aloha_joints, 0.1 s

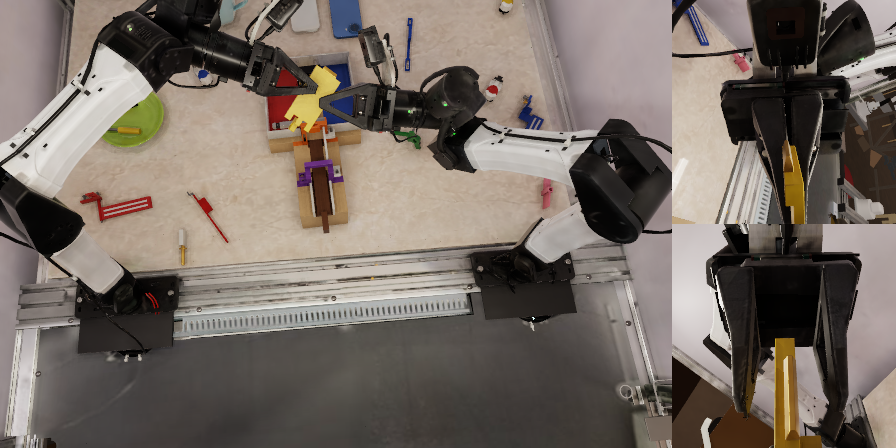R joints 44 88 44 62 -43 67, 222 -25 313, 3 97 23, 59 17 -79, 4. L joints -41 101 103 -43 56 -22, 241 6 330, -23 -90 -37, -58 -18 80, 40. Camera -143 -11 912, 28 -2 -96, -8 -100 0
[-0.717, 1.764, 1.794, -0.759, 0.983, -0.387, 0.42, 0.777, 1.544, 0.775, 1.084, -0.746, 1.162, 0.04]

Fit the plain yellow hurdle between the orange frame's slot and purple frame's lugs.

[-0.719, 1.751, 1.785, -0.746, 0.983, -0.396, 0.42, 0.777, 1.544, 0.775, 1.084, -0.746, 1.162, 0.00]
